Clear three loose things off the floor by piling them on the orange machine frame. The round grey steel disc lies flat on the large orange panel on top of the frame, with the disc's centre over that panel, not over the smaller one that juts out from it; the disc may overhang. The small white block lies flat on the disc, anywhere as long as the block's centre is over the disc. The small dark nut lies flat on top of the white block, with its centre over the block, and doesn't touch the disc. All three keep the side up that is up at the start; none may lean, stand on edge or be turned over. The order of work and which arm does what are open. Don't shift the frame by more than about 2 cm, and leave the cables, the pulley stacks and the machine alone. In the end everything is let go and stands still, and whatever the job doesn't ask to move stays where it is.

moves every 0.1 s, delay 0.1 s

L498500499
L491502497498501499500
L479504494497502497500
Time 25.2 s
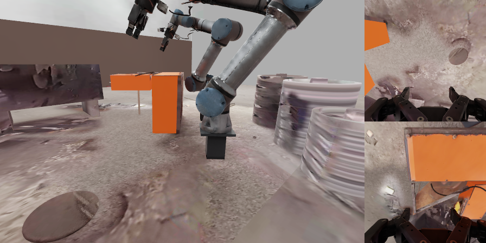C517 R452474642453588501496499400087 L443474450453588501498500400088

L465507488495503494500
L450513481493504492500
L435521472492505490500
L422532461491507487500
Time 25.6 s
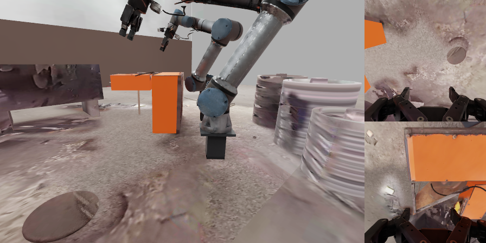C517 R452474642453588501496499400087 L436476448456590499496496400088

L412545447492508485500
L405560432493509483500
L425551443495507487500
L425565430496508486500
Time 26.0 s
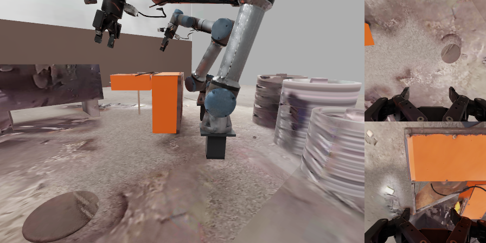C517 R452474642453588501496499400087 L416486437467594494489490401088

L426580416497508486500
L443567430498507489500
L443585413499508487500
L460566434500506491500
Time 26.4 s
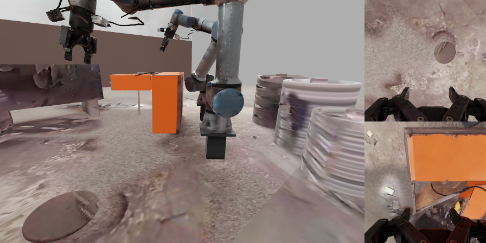C517 R452474642453588501496499400087 L399502420478597493481489402088

L460586416501507489500
L464606400503508488500
L473589416503506490500
L480607403504507489500
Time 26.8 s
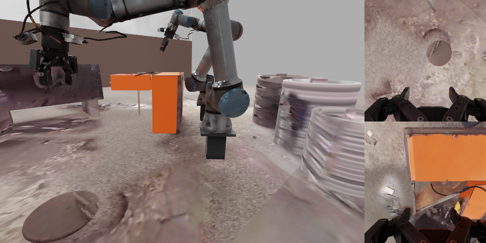C517 R452474642453588501496499400087 L389522400486599495475491404088

L488580428504505492500
L495597416505506492500
L503611409506506492500
L505591426505505494500
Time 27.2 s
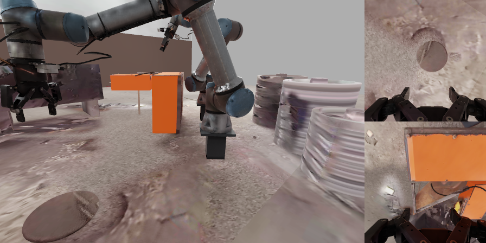C517 R452474642453588501496499400087 L385544380494600499470497405088

L513601422506506494500
L519601425506506494500
L517579442505504496500
L520578445505504496500
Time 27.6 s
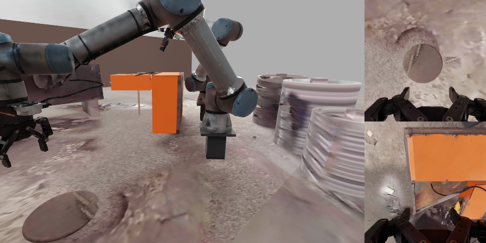C517 R452474642453588501496499400087 L388568361500600503465503406088

L520568453504503497500
L517555463504503498500
L512539474503502498500
L508524484
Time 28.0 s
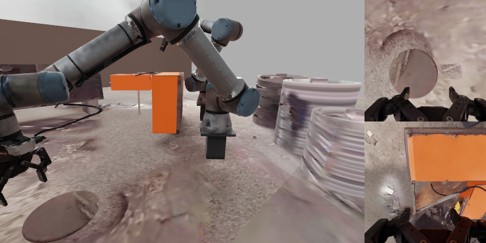C517 R452474642453588501496499400087 L392585350503600507462508408088

L504512492
L502506496
L501503498
hold
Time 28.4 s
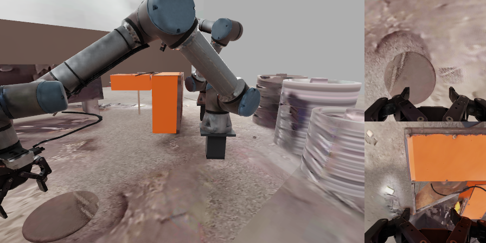C517 R452474642453588501496499400087 L394589347504600508462509408088

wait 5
L499524500
L500569499
L501591500
L502581500
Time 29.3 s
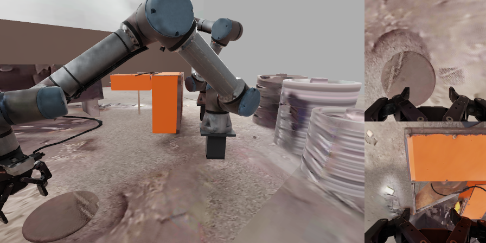C517 R452474642453588501496499400087 L394595346504600508462509408088

L503559501
L502534501
L502518501
L501509501
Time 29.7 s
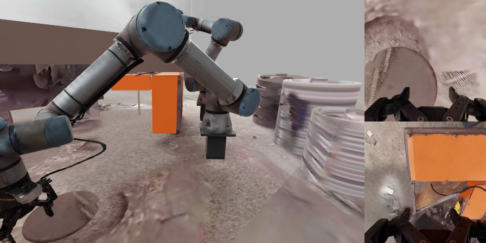C517 R452474642453588501496499400087 L394611346504600508462509408088

L501504501
L501502501
hold
hold
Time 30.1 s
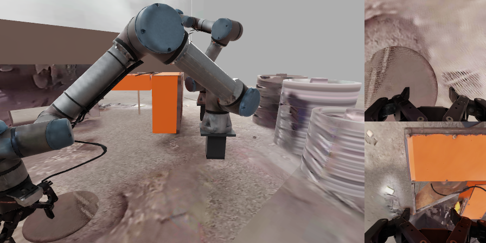C517 R452474642453588501496499400087 L394613346504600509462509408088

hold
L501501501
L500502500
hold
L500502500
L500502500
L499502500
hold
L500502500
L500502500
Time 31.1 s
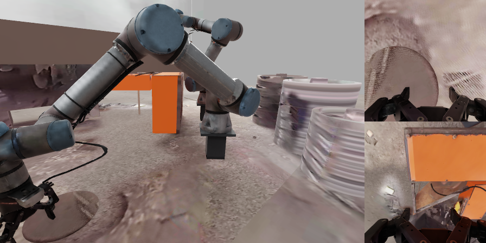C517 R452474642453588501496499400087 L394614347504600509462509408088

hold
L500502500
L500502500
L500503500
L500503500
L499502500
L499502500
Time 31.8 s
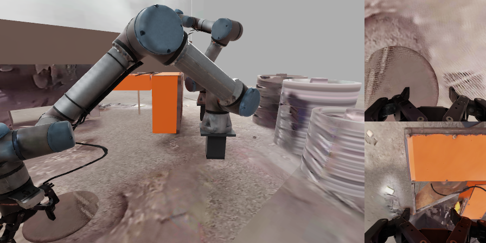C517 R452474642453588501496499400087 L394614347504600509462509408088

L499502500
L499502500
L500500500
hold
L500499500
hold
L501499500
L501498500
L501497500
L501497500
L500497500
L500498500
L499498500
L499498500
L499498500
L499498499
L499498499
L500498499
L500498499
L499498500
L499498500
L499498500
L499498500
L500498499
L500498499
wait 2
L501500502
L502500505
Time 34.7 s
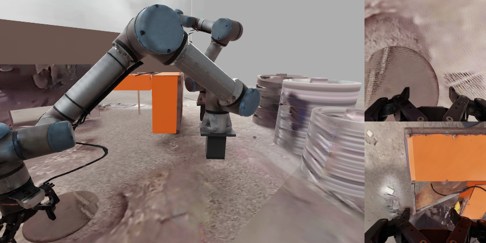C517 R452474642453588501496499400087 L394614347504600509462509408088

L503501508
L503501510
L504501511
L504501512
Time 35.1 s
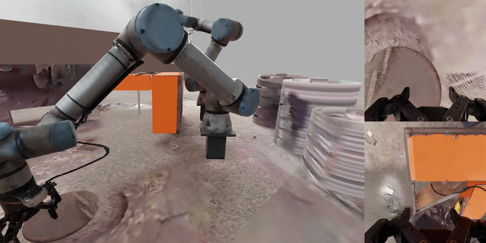C517 R452474642453588501496499400087 L395614348504600509462509408088

L504501512
L504500511
L504500511
L504500511
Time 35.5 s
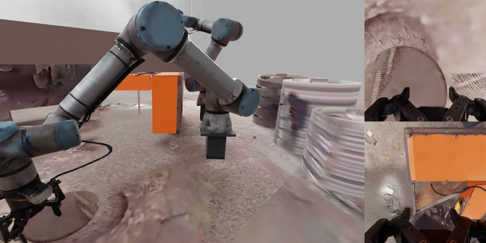C517 R452474642453588501496499400087 L396615351504600509462509408088

L503500510
L503500511
L504500511
L504500511
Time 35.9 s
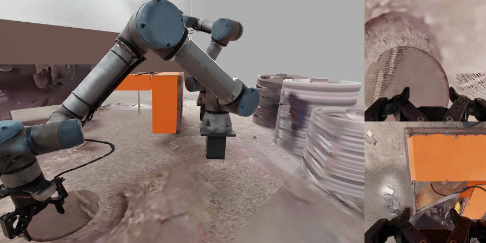C517 R452474642453588501496499400087 L397614353504600508462509408088

L504500512
L504500512
L504501512
L504501512
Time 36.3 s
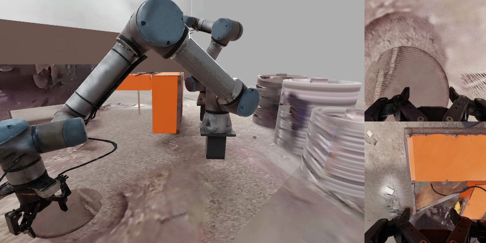C517 R452474642453588501496499400087 L398614355504600508462509408088

L504501512
L504501512
L504501512
L504500512
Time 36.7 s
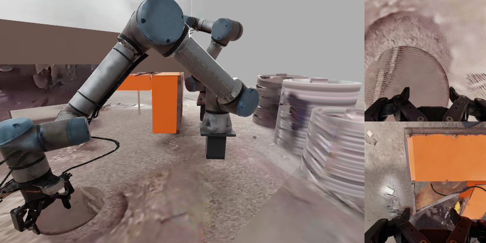C517 R452474642453588501496499400087 L399614358504600508462509408088

L505500512
L505500513
L505500513
L505501513
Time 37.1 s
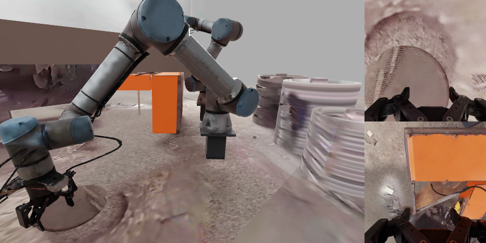C517 R452474642453588501496499400087 L400614361504600508462509408088

L505501513
L504501513
L504501513
L505501514
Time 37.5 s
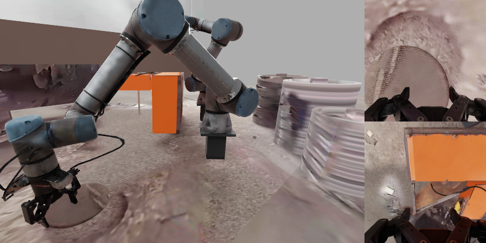C517 R452474642453588501496499400087 L402614363504600508462509408088

L505500514
L505500514
L505500514
L505500514
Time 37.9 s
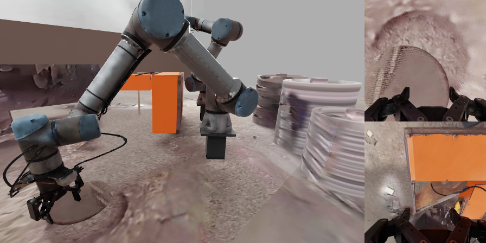C517 R452474642453588501496499400087 L403614367504600508462509408088

L505501514
L505501514
L505501515
L505501515
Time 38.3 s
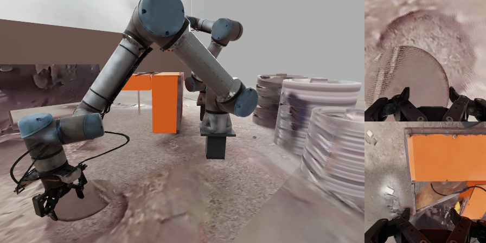C517 R452474642453588501496499400087 L404614370504600508462509408088

L506500515
L506500515
L506500515
L506501515
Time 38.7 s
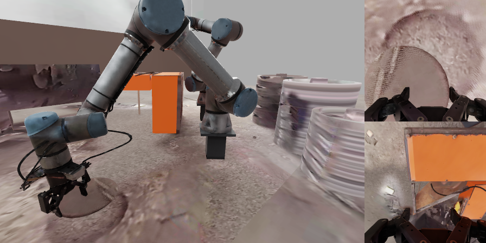C517 R452474642453588501496499400087 L405614373504600508462509408088

L506501516
L506501516
L506501517
L506501517
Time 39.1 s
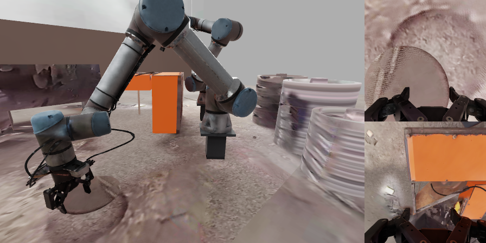C517 R452474642453588501496499400087 L407614376504600508462509408088

L506500517
L506500517
L506500517
L507501517
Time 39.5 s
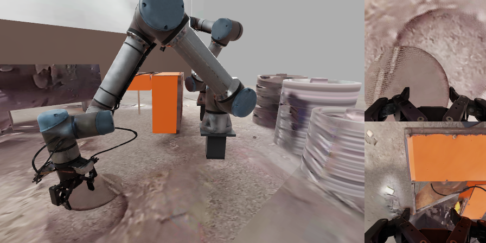C517 R452474642453588501496499400087 L408614380504600508462509408088

L507501517
L507501518
L507500518
L507500519
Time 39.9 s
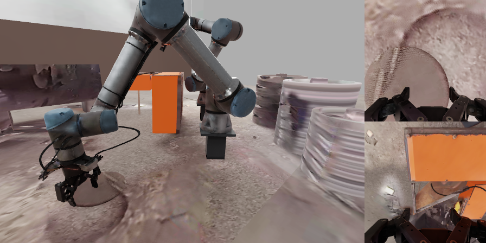C517 R452474642453588501496499400087 L410614384504600508462509408088

L507500519
L507500519
L508501520
L508501520
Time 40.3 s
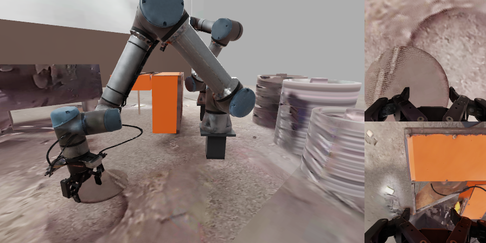C517 R452474642453588501496499400087 L412614388504600508462509408088

L508501520
L508501521
L508501521
L508500522
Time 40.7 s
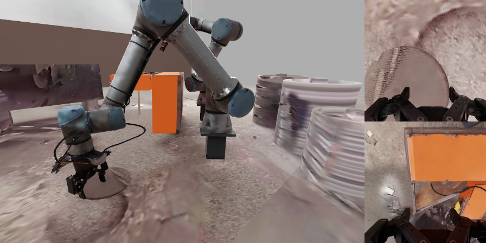C517 R452474642453588501496499400087 L414614393504600508462509408088

L509500522
L509500522
L509500523
L509500524
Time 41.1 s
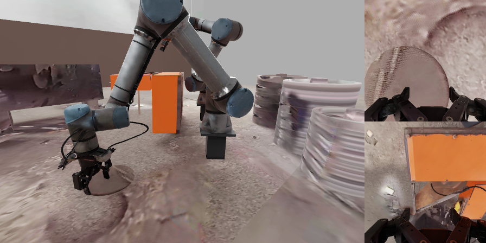C517 R452474642453588501496499400087 L416614398504600508462509408088

L507500518
L507500518
L508501519
L508501521
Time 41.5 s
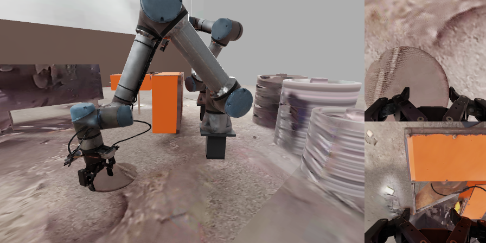C517 R452474642453588501496499400087 L417614402504600508462509408088

L510501523
L508502519
L509502519
L509502519
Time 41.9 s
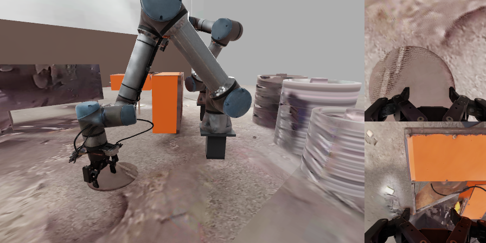C517 R452474642453588501496499400087 L419614407503600508462509408088

L500500500
L500500500
L498499497
L498499496
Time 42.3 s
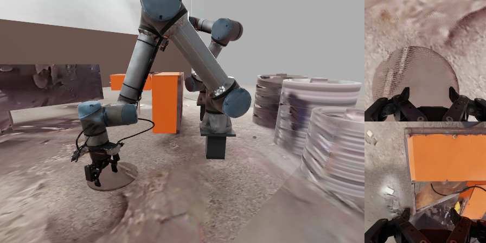C517 R452474642453588501496499400087 L420613408504600508462509408088

L498500497
hold
hold
hold
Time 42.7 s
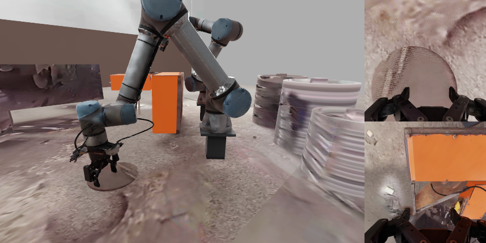C517 R452474642453588501496499400087 L419613407504600508462509408088

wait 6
L496500491
L489500473
L485500464
L487500468
L491499476
L495499486
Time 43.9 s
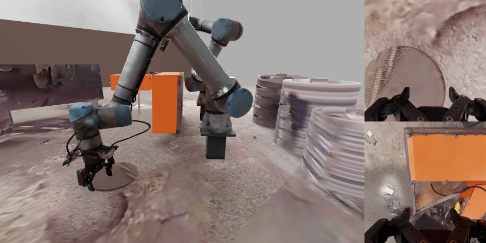C517 R452474642453588501496499400087 L416614401504600509462509408088

L498499493
L499500496
hold
hold
